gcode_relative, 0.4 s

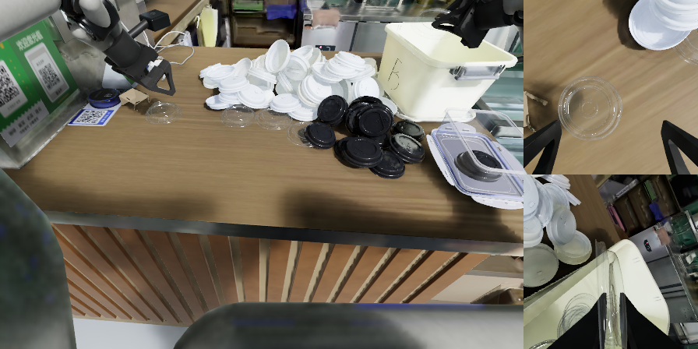R 679 -310 209, 86 31 -41, 51 -45 73, 10. L 611 296 98, 43 -27 -86, -59 -80 -5, 82. Base. Camera 64 62 373, 70 0 -72, 1 -100 1

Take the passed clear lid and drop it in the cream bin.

T1 G91 G1 X13.2 Y-25.9 Z-1.9 A1.1 B3.7 C-5.6 S9.5
T2 G91 G1 X10.1 Y23.2 Z-20.8 A2.2 B0.1 C6.8 S82.9
